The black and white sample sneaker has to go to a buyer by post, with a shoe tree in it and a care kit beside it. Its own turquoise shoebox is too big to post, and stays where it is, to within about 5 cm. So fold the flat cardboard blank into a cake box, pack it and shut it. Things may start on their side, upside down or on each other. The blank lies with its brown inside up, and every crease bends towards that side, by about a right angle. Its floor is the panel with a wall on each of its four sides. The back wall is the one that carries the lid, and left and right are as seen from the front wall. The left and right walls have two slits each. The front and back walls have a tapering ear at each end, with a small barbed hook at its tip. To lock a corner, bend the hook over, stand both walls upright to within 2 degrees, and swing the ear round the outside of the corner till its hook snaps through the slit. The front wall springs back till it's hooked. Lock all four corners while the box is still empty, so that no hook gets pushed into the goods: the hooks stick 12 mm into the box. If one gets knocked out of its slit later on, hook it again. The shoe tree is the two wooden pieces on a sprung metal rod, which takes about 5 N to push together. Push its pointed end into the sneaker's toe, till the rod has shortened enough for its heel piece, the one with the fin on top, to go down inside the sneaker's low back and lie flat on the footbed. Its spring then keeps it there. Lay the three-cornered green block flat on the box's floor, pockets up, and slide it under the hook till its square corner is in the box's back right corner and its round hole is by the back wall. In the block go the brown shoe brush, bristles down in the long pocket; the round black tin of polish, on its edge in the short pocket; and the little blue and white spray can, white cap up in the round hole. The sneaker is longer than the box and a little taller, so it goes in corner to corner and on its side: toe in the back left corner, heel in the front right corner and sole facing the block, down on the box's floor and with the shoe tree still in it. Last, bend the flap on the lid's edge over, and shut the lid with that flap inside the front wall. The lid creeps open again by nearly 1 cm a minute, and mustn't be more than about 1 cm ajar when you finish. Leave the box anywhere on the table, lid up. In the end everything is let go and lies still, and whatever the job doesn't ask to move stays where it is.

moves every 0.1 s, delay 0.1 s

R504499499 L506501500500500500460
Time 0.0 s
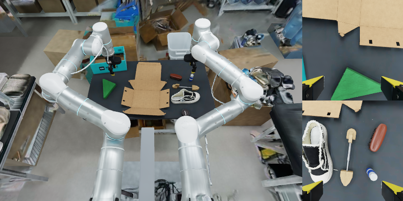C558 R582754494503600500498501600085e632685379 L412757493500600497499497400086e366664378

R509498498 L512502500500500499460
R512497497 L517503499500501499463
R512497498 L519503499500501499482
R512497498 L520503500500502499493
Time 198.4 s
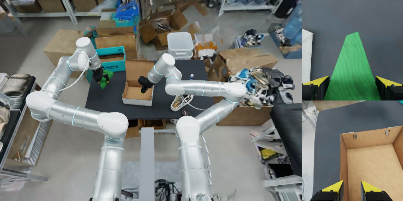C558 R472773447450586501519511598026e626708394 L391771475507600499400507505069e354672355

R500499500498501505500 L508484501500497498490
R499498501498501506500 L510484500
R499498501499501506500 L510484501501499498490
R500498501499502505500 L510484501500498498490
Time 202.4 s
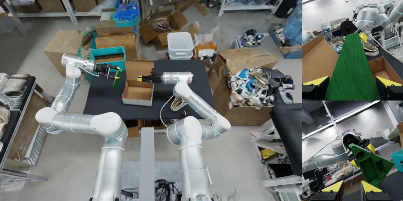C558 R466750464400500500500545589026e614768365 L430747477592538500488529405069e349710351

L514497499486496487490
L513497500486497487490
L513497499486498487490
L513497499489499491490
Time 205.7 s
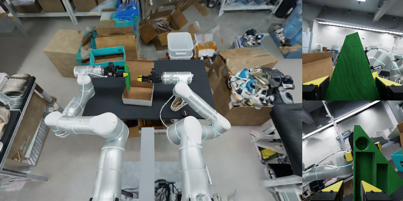C558 R465750464400500500500545589026e614769365 L448740478600501500500488401069e351726353

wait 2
R495501500
R489501499
R484503498499500500500
R481503496
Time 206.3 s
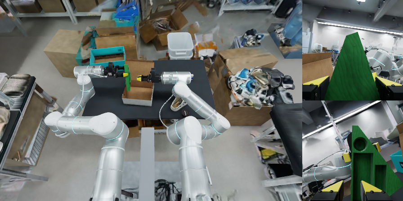C558 R464750466400500501501545589026e614769366 L448740478600500500500488401069e351726353

R481502494499499499500
R486502494
R486502494
R486503497
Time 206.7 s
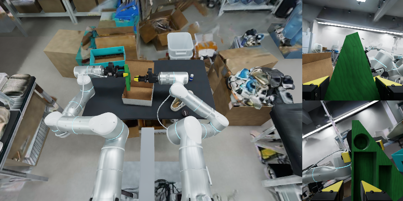C558 R459750465400501501501545589026e613768369 L448740478600500500500488401069e351726353

R484502496499500500500
R485502496
R485502494
R489502495
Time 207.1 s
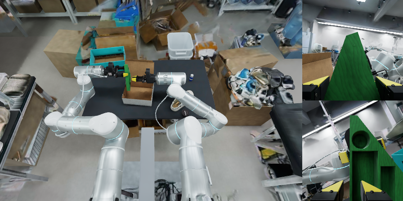C558 R453751465400501502502546589026e611768373 L448740478600500500500488401069e351726353

R490501496
R491500497
R490500497
R491501497
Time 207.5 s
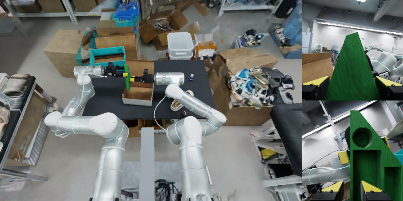C558 R450751465400501502502546589026e610768375 L448740478600500500500488401069e351726353

R492501497
R493501497
R494501498
R494501498
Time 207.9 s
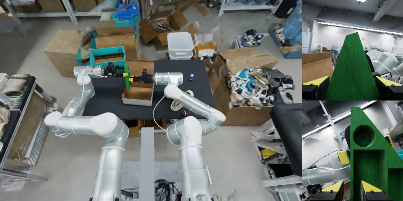C558 R448751465400501502502546589026e609768377 L448740478600500500500488401069e351726353

R495501498
R495501498
R495501498
R495501498
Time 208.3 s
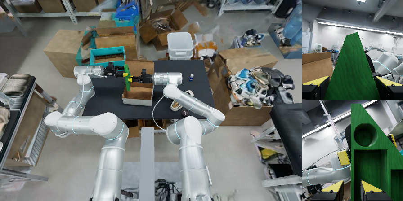C558 R446750464400501501502546589026e608768378 L448740478600500500500488401069e351726353

R496501499
R496501499
R496502499
R496502499
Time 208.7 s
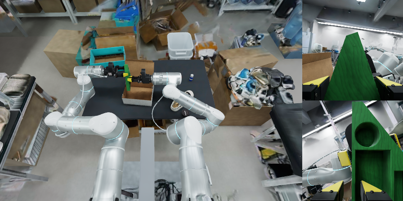C558 R445750464400501501501546589026e608768379 L448740478600500500500488401069e351726353

R496502499
R496502500
R496502500
R496502500
